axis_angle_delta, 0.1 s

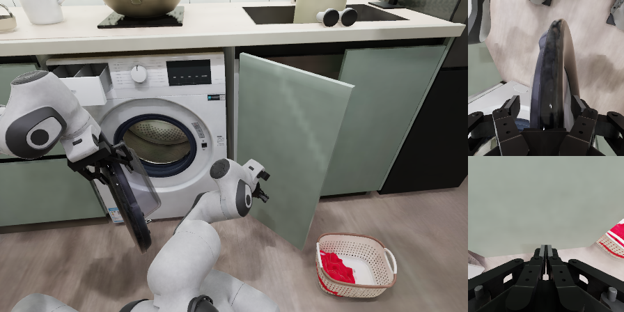R 371 -402 381, 34 -52 -78, -84 -55 0, 2. L 274 63 635, 14 -23 -96, -29 92 -27, 64. Camera -336 -197 1157, 78 -10 -62, -13 -99 0

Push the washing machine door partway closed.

right position: 1.0 -2.0 -0.2; rotation: -0.15 0.00 0.99 2.1; gripper: 0.1
left position: 0.6 -1.8 -0.1; rotation: 0.12 0.01 0.99 2.5
